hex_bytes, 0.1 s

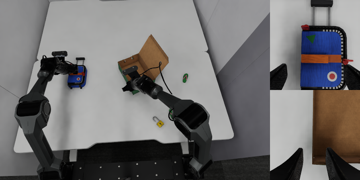R -18 822 440, -23 86 45, 89 0 45, 30. L -385 831 532, 0 91 41, 100 0 2, 82. Camera 939, 0 90 44, 100 1 0

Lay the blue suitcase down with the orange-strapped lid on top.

800800800800800800B308008008008008008002DD
